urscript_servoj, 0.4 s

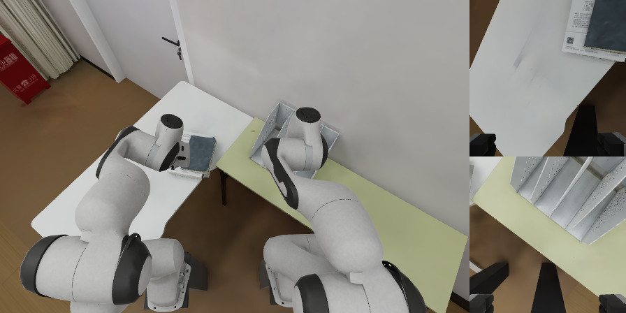R joints -1 -38 0 -158 1 120 45, 331 -253 382, -1 2 -100, -1 -100 -2, 78. L joints 5 -24 -14 -154 18 122 26, 358 247 338, -7 36 -93, 0 -93 -36, 78. Camera -109 -48 1244, 48 0 -88, -3 -100 -2
servoj([-0.0099, -0.6622, -0.0014, -2.7583, 0.0147, 2.0877, 0.7817]) # right
rq_move(1) # right
servoj([0.0828, -0.4179, -0.2459, -2.6901, 0.3081, 2.1349, 0.4529]) # left
rq_move(0) # left

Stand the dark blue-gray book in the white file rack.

rq_move(0) # right
servoj([0.0986, 0.1259, -0.4872, -2.4512, 0.9746, 2.0843, -0.1833]) # left
